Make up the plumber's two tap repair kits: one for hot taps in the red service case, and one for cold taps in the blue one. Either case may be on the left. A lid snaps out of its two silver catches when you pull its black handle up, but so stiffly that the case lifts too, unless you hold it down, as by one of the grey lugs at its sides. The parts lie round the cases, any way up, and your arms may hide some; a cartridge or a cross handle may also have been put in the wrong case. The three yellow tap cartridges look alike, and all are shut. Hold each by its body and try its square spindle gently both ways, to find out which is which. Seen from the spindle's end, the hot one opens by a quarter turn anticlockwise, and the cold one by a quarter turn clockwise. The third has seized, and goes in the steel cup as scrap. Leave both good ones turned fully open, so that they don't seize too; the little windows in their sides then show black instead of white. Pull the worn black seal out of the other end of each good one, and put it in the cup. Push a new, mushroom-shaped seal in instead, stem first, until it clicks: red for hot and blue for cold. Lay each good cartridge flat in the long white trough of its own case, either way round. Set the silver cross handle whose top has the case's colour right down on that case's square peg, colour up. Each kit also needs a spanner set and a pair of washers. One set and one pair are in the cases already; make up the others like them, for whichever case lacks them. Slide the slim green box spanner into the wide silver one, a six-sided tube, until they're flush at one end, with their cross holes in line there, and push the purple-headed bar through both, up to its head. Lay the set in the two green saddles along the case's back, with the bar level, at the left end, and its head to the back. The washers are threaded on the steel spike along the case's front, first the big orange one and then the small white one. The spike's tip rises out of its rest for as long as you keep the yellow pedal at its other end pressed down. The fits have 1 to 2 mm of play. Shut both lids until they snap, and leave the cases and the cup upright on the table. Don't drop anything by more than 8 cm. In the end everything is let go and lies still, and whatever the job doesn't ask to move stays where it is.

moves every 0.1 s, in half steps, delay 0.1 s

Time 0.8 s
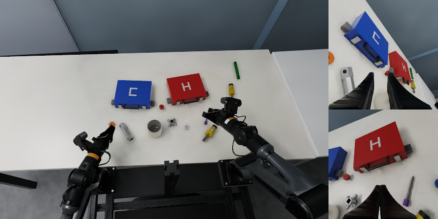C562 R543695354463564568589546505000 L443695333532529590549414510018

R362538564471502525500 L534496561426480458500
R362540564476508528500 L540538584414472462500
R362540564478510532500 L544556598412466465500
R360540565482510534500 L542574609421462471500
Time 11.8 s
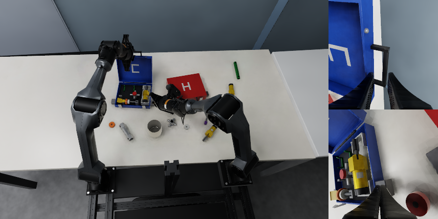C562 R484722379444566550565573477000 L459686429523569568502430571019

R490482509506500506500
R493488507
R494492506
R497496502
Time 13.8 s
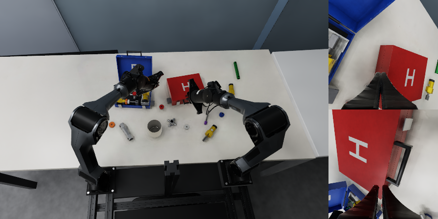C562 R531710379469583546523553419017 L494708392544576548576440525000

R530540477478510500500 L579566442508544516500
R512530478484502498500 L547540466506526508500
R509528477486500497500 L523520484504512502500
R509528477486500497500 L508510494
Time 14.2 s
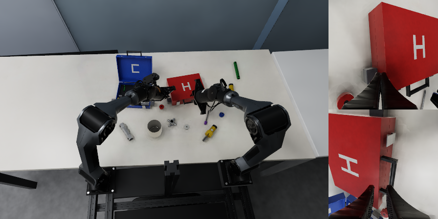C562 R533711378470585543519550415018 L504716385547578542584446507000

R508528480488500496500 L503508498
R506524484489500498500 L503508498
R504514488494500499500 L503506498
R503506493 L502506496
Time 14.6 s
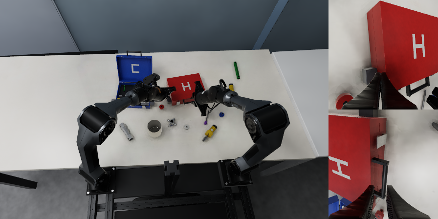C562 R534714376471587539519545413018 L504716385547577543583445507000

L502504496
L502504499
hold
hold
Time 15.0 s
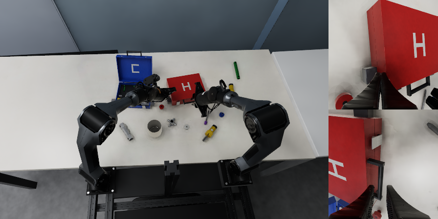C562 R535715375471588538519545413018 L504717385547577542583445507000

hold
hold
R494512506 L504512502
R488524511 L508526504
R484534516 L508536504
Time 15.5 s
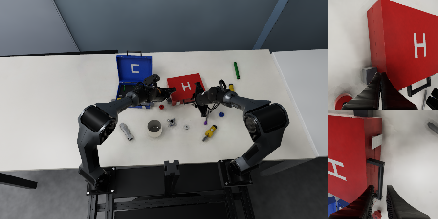C562 R534716376471588538519545413018 L505718385548577543583445507000

R483536518 L507542503
R483530518 L506538501
R483524518 L503532501
R484512516 L502518499
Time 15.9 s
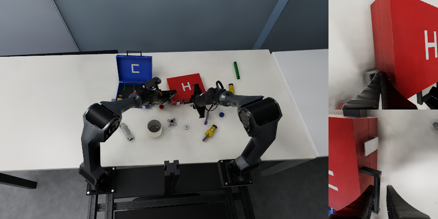C562 R533722378471588538518544412018 L506725385547577542583445507000

R486504512 L500508500
R490498509 L498508497
R490496509 L498508497
R490496509 L498508497
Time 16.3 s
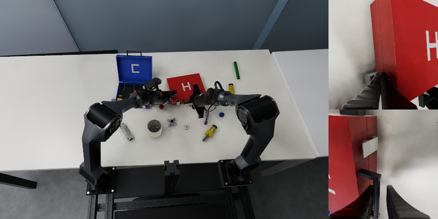C562 R533723378471588538518544412018 L506725386548576543583444506000

R491496508 L498508497
R493496507 L498508497
R496498505 L498508497
R498498504 L498508497
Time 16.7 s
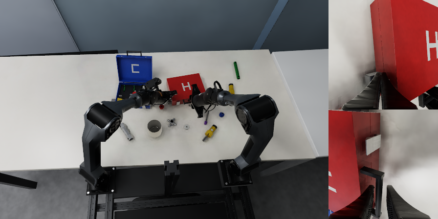C562 R532723379471588538519545413018 L506725386548576543583444506000

R499498503500502500482 L498508497
R498500501500502500482 L498506497
R500500500500502500493 L498506497
R500500500500500500493 L498506497
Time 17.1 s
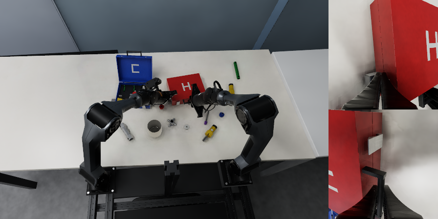C562 R532723379471587539519545413008 L506725386548576543583444506000

R500500500500500500493 L498506497
L498506497
L498506497
R499486503 L498506497
R499472506 L498504497
R498462508 L498504497
R498452511 L498504497
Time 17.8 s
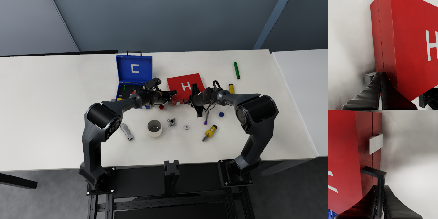C562 R532722379472588537519543412008 L506725386548576543583444506000

R497456509 L498504497
R497460509507500503493 L498504497
R497466509509498503493 L498504497
R497470509508498502493 L498504497
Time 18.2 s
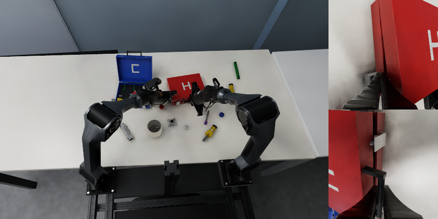C562 R532720379472589536518542411008 L506725386548576543583444506000

R497472509508498502493 L499504498
R497474509508498502493 L499504498
R497476509508498502493 L499504498
R498482508506498501493 L499504498
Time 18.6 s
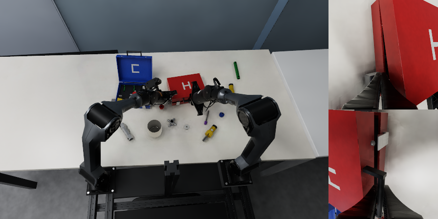C562 R532718379472588537518543411008 L506725386548576544583444506000

R499488506 L499504498
R499494506
R498498504
hold
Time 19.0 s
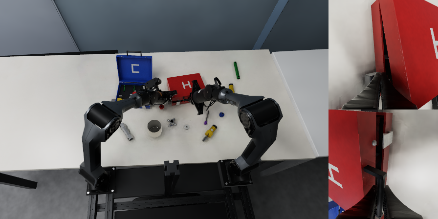C562 R531717380471588538518544412008 L506725386548576544583444506000

hold
R498496504503500501514
R495492503
R495470513506502501500
R498458516504504502491
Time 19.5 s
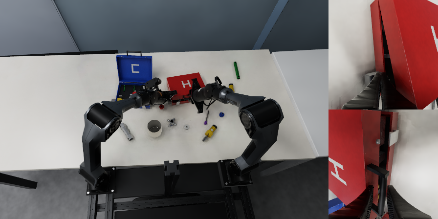C562 R531713382470586542519548414020 L506725386548576544583444506000

R497442528507504503491
R496436534507504503500
R496440544504504502500
R497444550501504502500
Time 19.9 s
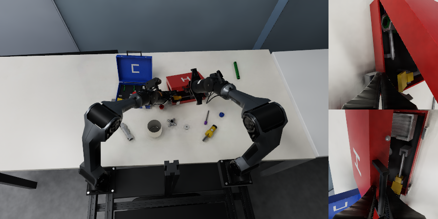C562 R528699390468580551518558421012 L506725386548576544583444506000

R497454560500506500500
R498470564500506500500
R498494569497506499500
R498506572496506501500
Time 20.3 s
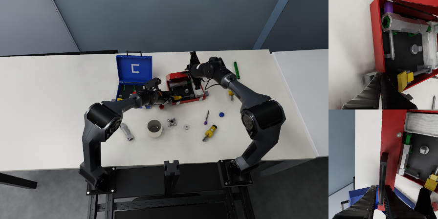C562 R524684404466573559517566427012 L506725386548576544583444506000

R499518570494506499500
R499528566494504499500
R500538560494504499500
R501544559494504499500
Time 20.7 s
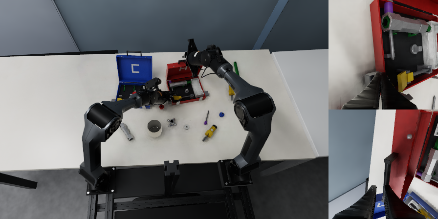C562 R522680417465569564516571432012 L506725386548576544583444506000

R501548555493504500500
R500550553493504500500
R499552549493504500500
R501556545493504500500
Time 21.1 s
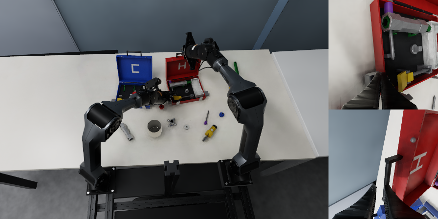C562 R520680428465565567516575435012 L506725386548576544583444506000

R502558539490504499500
R503556537488504501500
R504554531486504500500
R505556525484504498500
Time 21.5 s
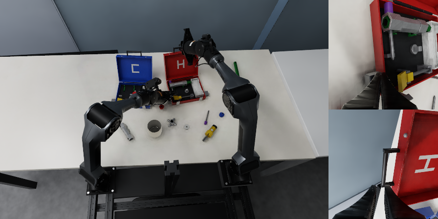C562 R518681436464563569515577438012 L506725386548576544583444506000

R508556512483504500500
R511558502483506500500
R514556496483506500500
R513554494483506500500
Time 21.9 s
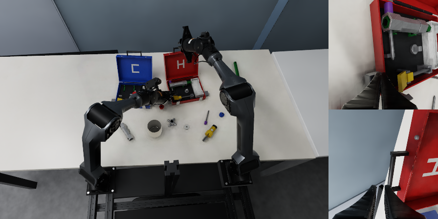C562 R518681438464563569515577437012 L506725386548576544583444506000

R514554493484504498500
R514554493484504498500
R514544493486504497509 L499488498
R509530492487504499509 L497478499
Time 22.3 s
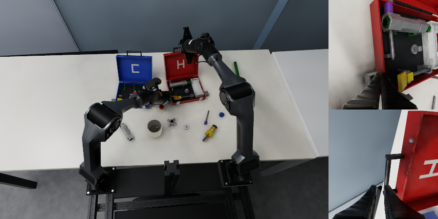C562 R519685438465566567514574434015 L506725386548576544583444506000

R504512492493502500500 L497466499
R503500493 L497456499
R502496496 L498458501
R502496496 L502460506506500498500
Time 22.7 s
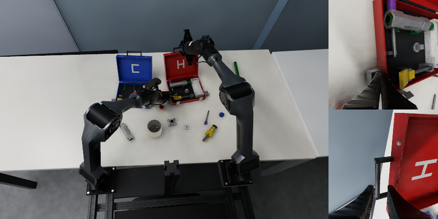C562 R519686437466568565514572432020 L505725384546579541584446509000

R502496496 L503458512509500496500
R501496497 L504458514511500495500
R501496497 L506458513511500495500
R501496497 L506458513511500495500
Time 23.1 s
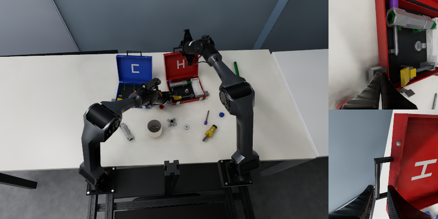C562 R519687437466568565514572432020 L505725384546579540584447509000

R501496497 L506462513508500494500
R502496499 L507462514510500493500
R502496499 L508466516508500494500
R502496499 L507474514508500494500
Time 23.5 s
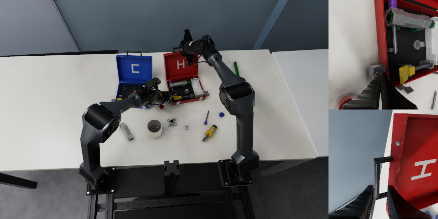C562 R520686437466568565514572432020 L504722384546579541584447508000

L506482513507498496500
L505488511
L504490509
L503494508
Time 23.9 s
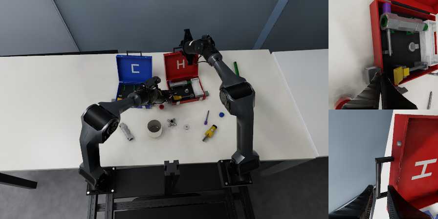C562 R520686437466568565514572432020 L505721385547577542583445507000

L502496503
hold
hold
hold
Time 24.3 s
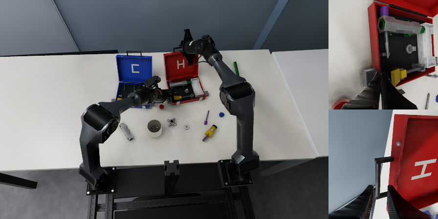C562 R520686437466568565514572432020 L505720385547577543583444508000

hold
R507486486 L490488492
R514470471 L482474483
R529448483506504501500 L458448477502506506500
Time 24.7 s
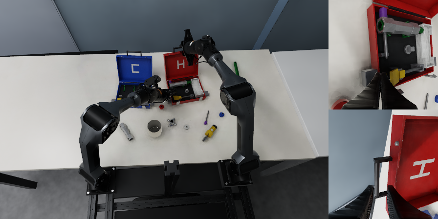C562 R521685435466569564514571431020 L505717385548575545582443507000

R539432500512508504500 L441436473501508516500
R530450509509506503500 L410450488496516541500
R516476506505504504500 L388472505491522562500
R502494503 L380512523482520577500
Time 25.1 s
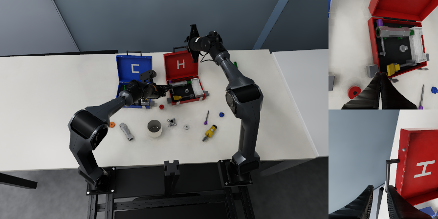C562 R526676435467565568511574434020 L495706385540581543590456499000

R497496502 L379542531475518582500
R497496502 L396570524471510572540
R497496502 L409580515469504562540
R497496502 L441560501477500537529
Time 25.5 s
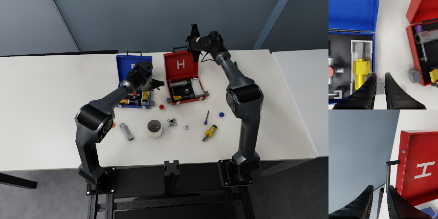C562 R526676435467565568510574434020 L479711391509594532600492495031

R498496501 L466536496485500520509
L481520493491500508500
L488516493493500507500
L487516492493500507500
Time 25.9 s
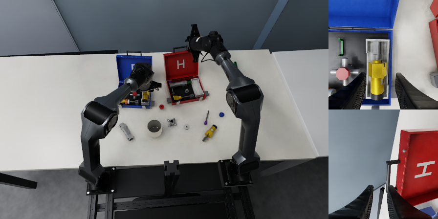C562 R526676435467565568510574434020 L476714391503596529600498495040

L489516491493500504500
L493514493495500503500
L494512494
L496510493
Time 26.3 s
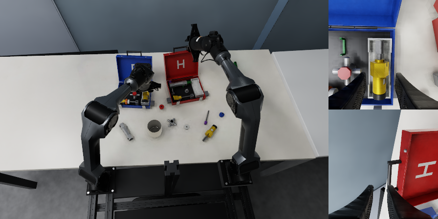C562 R526676435467565569510575435020 L475715391502596527600500495040

L497506495
L498504497
L499502498
hold
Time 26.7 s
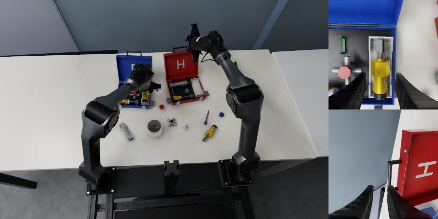C562 R526676435467565569510575434020 L474715390501596526600501495040

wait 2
L499522506
L499544513
L501552516
L506548520
L507526517
